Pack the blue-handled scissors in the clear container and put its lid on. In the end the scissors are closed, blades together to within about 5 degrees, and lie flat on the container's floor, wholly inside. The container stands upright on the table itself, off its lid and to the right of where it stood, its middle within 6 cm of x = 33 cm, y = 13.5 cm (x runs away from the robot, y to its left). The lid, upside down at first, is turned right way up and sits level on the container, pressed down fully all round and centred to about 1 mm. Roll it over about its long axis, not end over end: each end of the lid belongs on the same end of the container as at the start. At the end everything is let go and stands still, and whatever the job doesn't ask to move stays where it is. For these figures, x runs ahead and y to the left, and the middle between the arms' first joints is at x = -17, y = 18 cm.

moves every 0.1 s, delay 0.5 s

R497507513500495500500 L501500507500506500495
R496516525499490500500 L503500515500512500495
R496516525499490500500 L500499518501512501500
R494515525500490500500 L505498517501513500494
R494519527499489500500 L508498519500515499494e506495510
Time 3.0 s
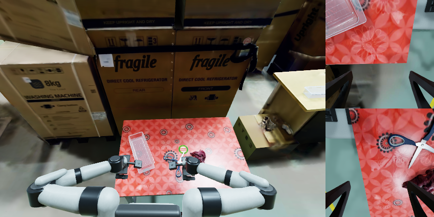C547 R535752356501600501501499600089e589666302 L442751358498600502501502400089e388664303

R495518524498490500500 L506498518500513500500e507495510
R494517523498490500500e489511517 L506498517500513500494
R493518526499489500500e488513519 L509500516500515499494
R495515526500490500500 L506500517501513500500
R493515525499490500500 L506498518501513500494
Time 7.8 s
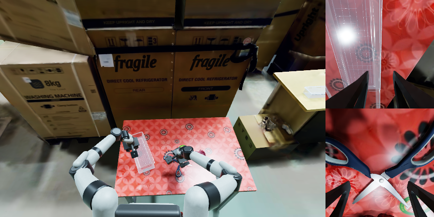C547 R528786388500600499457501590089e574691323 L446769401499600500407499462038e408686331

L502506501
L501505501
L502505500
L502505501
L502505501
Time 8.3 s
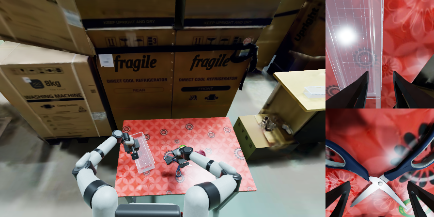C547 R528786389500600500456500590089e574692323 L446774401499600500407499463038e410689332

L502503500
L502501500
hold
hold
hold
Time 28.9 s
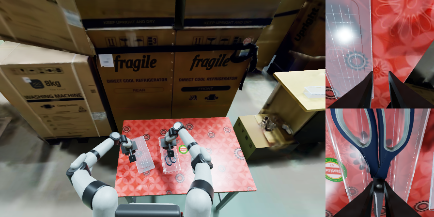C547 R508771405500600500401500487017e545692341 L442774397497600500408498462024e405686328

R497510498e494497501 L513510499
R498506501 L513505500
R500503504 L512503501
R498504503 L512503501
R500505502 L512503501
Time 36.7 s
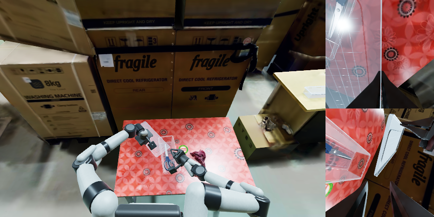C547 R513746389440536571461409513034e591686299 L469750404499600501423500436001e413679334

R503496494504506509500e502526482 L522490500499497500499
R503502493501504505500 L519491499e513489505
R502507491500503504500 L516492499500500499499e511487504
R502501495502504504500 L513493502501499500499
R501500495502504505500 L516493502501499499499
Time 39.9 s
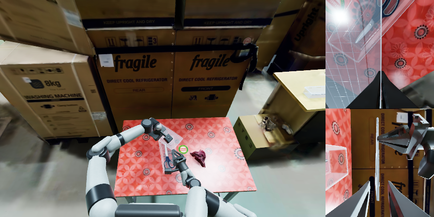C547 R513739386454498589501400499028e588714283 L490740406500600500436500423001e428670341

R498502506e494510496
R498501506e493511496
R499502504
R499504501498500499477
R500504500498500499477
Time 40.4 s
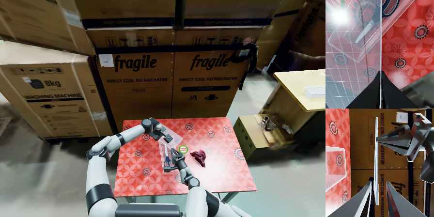C547 R512739389454498589501400499023e585718282 L490740406500600500436500423001e428670341

R500501500499500499490
R500500500500500500494
R500500500500500500494
R500500500500500500494
hold
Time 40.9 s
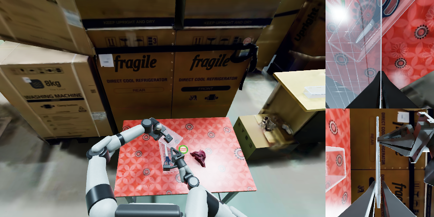C547 R512739391454499589500400499010e583721281 L490740407500600500436500423001e428670341

hold
hold
hold
L499500500500500500517
L499500500500500500517
L499500500500500500513
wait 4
L497488499500502500500
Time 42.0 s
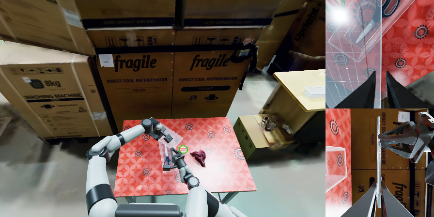C547 R512740390455499589500400500007e583721281 L490740407500600500436500423016e428670341

L494476498500505500500
L484476495500510500491
L470483497501512501491
R500500500494500510494e495509493 L463491496500512501487e479484487
R500500500488500521494e492513489 L466493495500513501493e482484488
R498502499482500533494 L478493499501507500500
R498503498478500540494 L487497503
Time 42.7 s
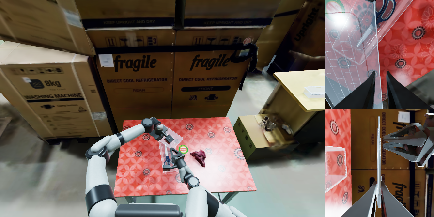C547 R512740390455499589500400500007e583721281 L492736404500600500430500429015e427668340

R499500499477500545494 L494500502
R499499499476500547494e479523481 L496499501
R499501499475500548494e475525478 L496499501e502493499
R498502498474500549494 L495499501e503492499
R498501499475500549494 L495498504
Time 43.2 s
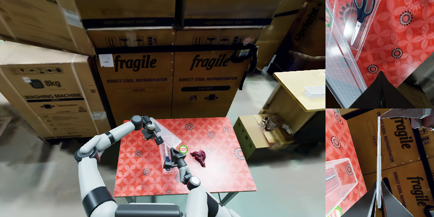C547 R512740391454500589527405514006e581725278 L481732402500600500417500444000e420662336

R499499500475500548494 L499498502
R499500499475500549494
R499499499475500548494
R499500499477500544494e482510494
R500499500480501540494e484508497
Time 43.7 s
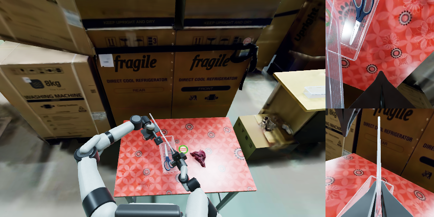C547 R512740391455500589587481545006e571735270 L480732402500600500417500444000e421661336

R503501501485501527494 L513507494500505500500
R502503500489501518494 L526512488500509500500e513501506
R502504500491501514494 L532514485499511501500e516502507
R507512491492500511494 L540512484500513500500
R513520482492500509494 L540511486501513500500
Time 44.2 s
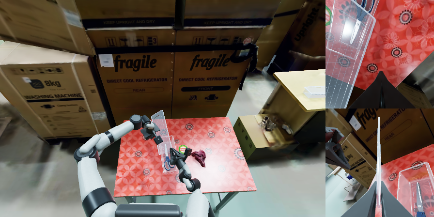C547 R511739390453499589563569534006e560741265 L480731402500600500417500444000e421660336

R512524477492499509494 L536513485500512500500
R511523475492498509494 L526509488499508500500
R512521476492499509494 L513505494500504500500
R510519478493499508494 L504503499
R504511486496499505494 L504503499
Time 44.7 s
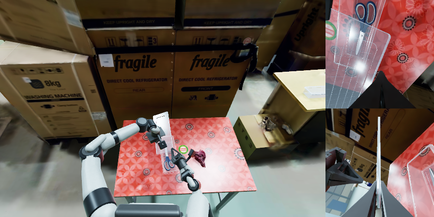C547 R514741389455500589539590520006e556743263 L489736398500600500411500455000e425661338

R504509489497499504494 L504503498
R505509489497499505494e506494492 L504503498
R506511489496499504494e506494491 L505502498
R505509491497499503494 L504501498
R504507492497500503494
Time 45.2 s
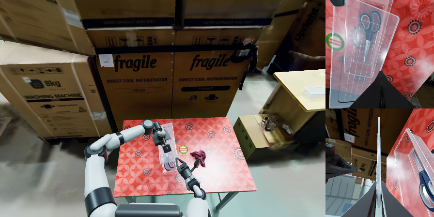C547 R520751378454506589526596508006e556740252 L496738395500600500407500462000e429663339

R502506493498500503494
R502506495498500502494
R502504496499499502494
R502505495499499502494
R502505495498500502494
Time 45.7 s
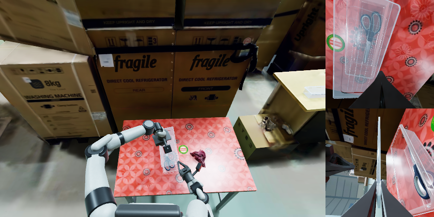C547 R523755374452507588520598504006e558738248 L497739394499600500407500463000e429663340

R502505495498500502494
R501503497
R500503498
R500502498
R500502498
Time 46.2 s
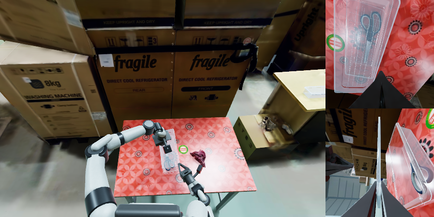C547 R523756372452507587518598501006e557738246 L497739394499600500407500463000e429663340

R500502498
hold
hold
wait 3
R500506500500499500494
R499511501
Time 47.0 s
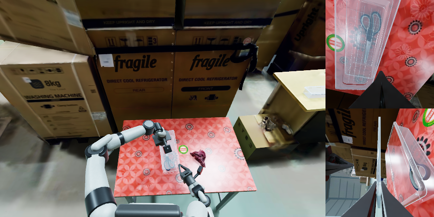C547 R524757371452508587517599500007e557737245 L497739394499600500407500463000e429663340

R499512501499498500494
R499505502
R499502503
R499502502
R499504502
R499504502
R499503502501499500494
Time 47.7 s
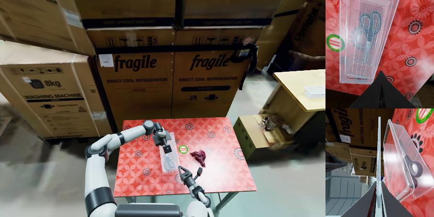C547 R524762370451509587515599498007e558737246 L497739394499600500407500463000e429663340

R500503502
R499503502
R498501502
R499498502
R499498502
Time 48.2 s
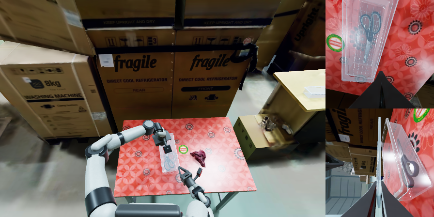C547 R524764370450509586515599499007e558737246 L497739394499600500407500463000e429663340

R499498502
R499498502
R499498502
hold
hold
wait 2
